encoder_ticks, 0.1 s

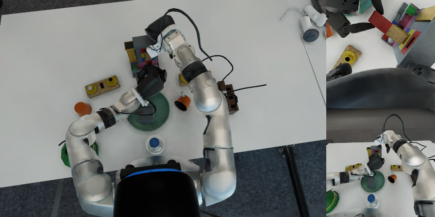R joints -90 -20 88 65 1 -5 22, 449 -49 169, -4 0 -100, 80 60 -3, 84, tips -30 34 121, -30 133 122, -53 48 55. L joints -55 31 -87 15 93 33 11, 400 0 123, 92 8 -38, 8 -100 0, 21, tips 24 67 121, 28 104 118, 58 47 55. Camera 61 -17 725, 29 -3 -96, -10 -100 0
1022,1821,3046,2784,2062,1987,2294,84,-30,34,121,-30,133,122,-53,48,55,1421,2401,1063,2221,3105,2422,2175,21,24,67,121,28,104,118,58,47,55

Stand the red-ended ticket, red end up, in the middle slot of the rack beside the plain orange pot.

1036,1828,3052,2791,2060,1982,2302,90,-30,34,121,-30,133,122,-53,48,55,1422,2404,1061,2213,3106,2430,2173,0,24,67,121,28,104,118,58,47,55
